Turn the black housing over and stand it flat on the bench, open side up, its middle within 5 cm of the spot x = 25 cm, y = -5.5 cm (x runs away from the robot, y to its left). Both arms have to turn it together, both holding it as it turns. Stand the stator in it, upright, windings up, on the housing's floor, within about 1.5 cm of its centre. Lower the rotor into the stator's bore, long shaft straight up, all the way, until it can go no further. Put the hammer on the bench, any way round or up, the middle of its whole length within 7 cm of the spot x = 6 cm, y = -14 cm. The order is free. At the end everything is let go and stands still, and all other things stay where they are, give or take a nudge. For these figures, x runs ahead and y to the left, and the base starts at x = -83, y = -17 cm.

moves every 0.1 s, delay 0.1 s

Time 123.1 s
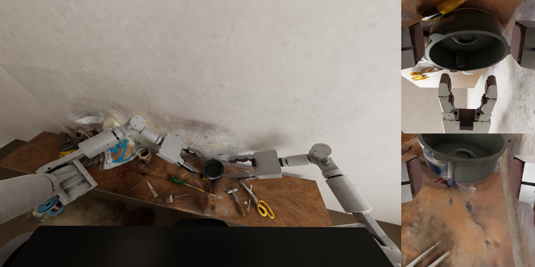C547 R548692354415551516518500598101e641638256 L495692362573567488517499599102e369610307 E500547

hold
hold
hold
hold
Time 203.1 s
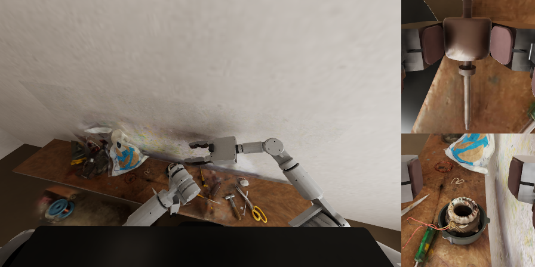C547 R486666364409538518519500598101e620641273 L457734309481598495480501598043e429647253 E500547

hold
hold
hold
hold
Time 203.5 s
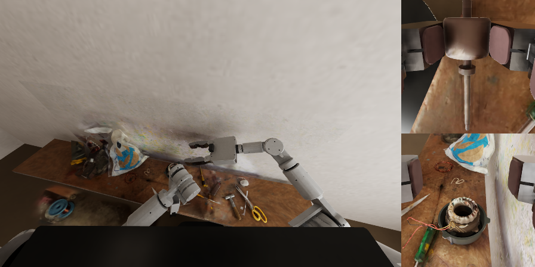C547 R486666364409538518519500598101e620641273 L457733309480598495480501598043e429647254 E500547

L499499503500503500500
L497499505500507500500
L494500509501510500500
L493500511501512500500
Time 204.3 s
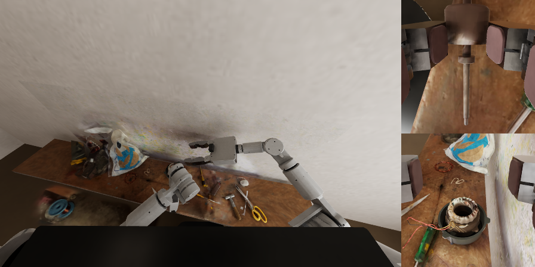C547 R486666364409538518519500598101e620641273 L458731312481598498489500599044e428647255 E500547

L500499501
hold
hold
L500499500500500500540
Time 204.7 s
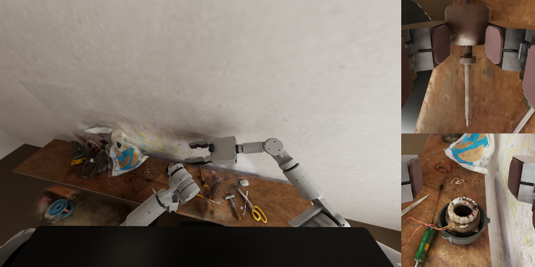C547 R486666364409538518519500598101e620641273 L457732312481598497490501599043e428647255 E500547

L499499499500500500540
L500499500500500500521
L500499500500500500508
L499500500500499502500
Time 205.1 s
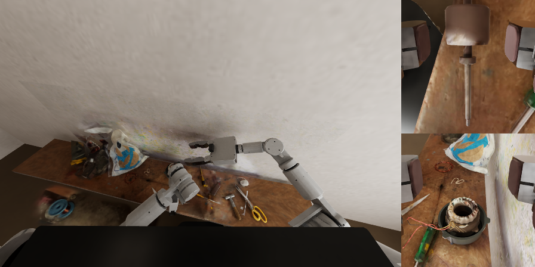C547 R486666364409538518519500598101e620641273 L457732312481598498490501599088e428647255 E500547

L498502499500499505500
L498505498500498508500
L498506499500497510500
L499506499499498508500
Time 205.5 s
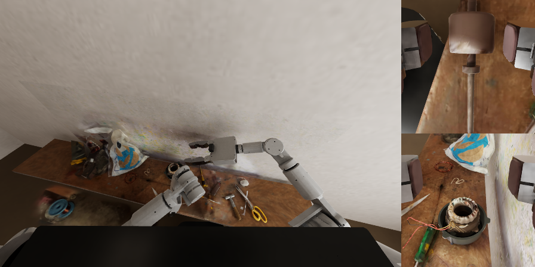C547 R486666364409538518519500598101e620641273 L455734310472596496488500599088e431646256 E500547

L499506500499499505500
L498506500
L498506500
L498505500
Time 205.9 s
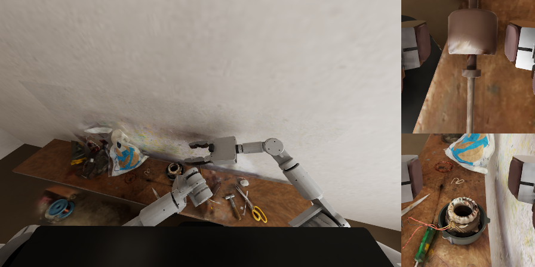C547 R486666364409538518519500598101e620641273 L455736310466594495487500599090e435644259 E500547

L498505500
L498503500
L499501499e503500494
Le503500494
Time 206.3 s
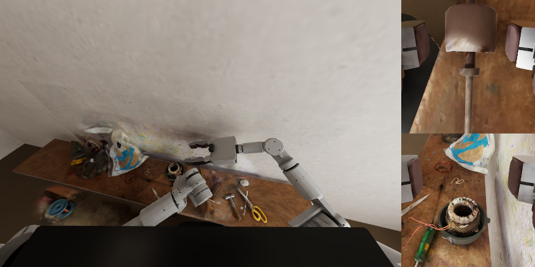C547 R486666364409538518519500598101e620641273 L455737311466594496487499599089e434644259 E500547

hold
hold
hold
hold
L500501500500500500478
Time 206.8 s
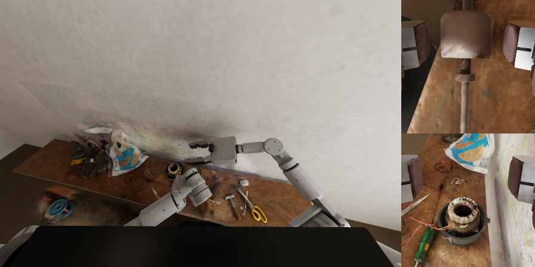C547 R486666364409538518519500598101e620641273 L454738312466594496487499599089e435644258 E500547

L500501500500500500478
L501501500
L501502500
L500501500500500500477
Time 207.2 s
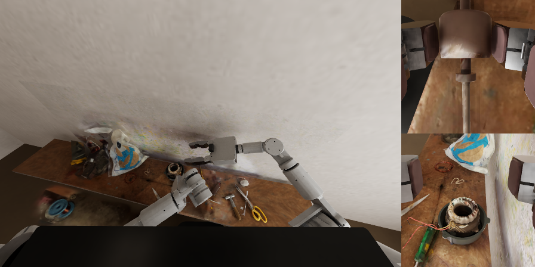C547 R486666364409538518519500598101e620641273 L454738311466594496486499599065e435644258 E500547

L501501500500501500477
L502501497
L500499498500500500510
hold
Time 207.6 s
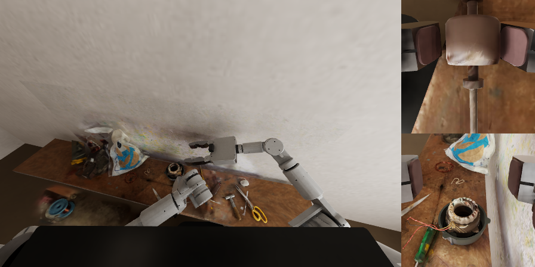C547 R486666364409538518519500598101e620641273 L455739310466594495487500599044e435644257 E500547

hold
L500500501500500500508
hold
L500500500500500500507
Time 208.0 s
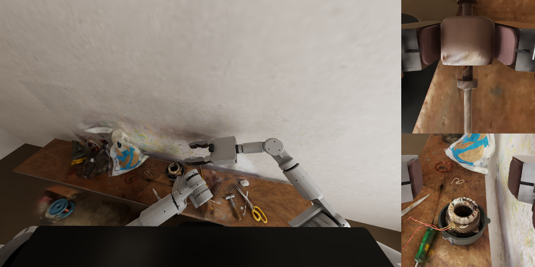C547 R486666364409538518519500598101e620641273 L455739310467594495487500599043e435644257 E500547

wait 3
L500498500
L500496500
L499493500
L499491501
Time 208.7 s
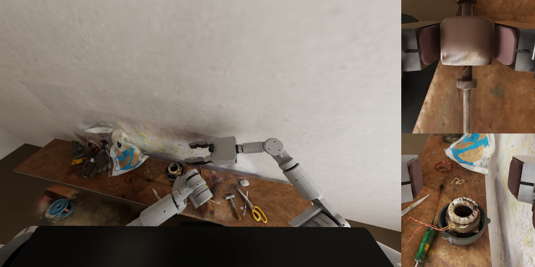C547 R486666364409538518519500598101e620641273 L455738310467594495487500599043e435644257 E500547

L499488503
L498486505
L498487506
L498488506
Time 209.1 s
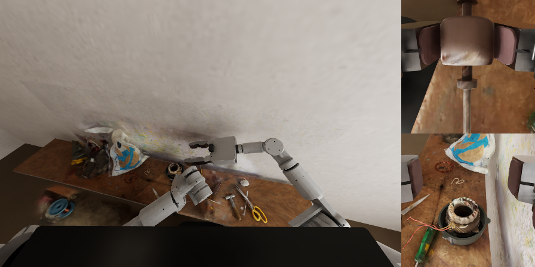C547 R486666364409538518519500598101e620641273 L454733311466594495486500599043e435644259 E500547

L499491504
L500494502
L500497501
hold
